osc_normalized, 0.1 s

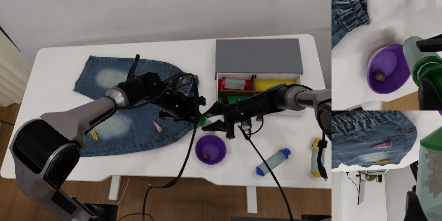R 293 -7 126, -12 87 -48, -99 -11 6, 35. L 292 26 173, 0 -50 -87, 9 -86 49, 21. Camera 1 1 856, 41 15 -90, 5 -99 -14

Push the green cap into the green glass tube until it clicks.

[0.000, 0.000, 0.000, 0.000, 0.000, 0.000, 1.00, 0.002, -0.001, -0.003, 0.000, 0.000, 0.000, 1.00]
